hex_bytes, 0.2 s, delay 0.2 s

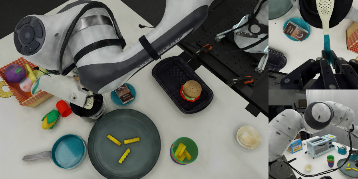R -132 596 365, 14 92 35, -92 -1 40, 15. Camera 756, 0 89 45, 100 -1 0

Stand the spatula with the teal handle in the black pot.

81F7FF8447FA801805FFF
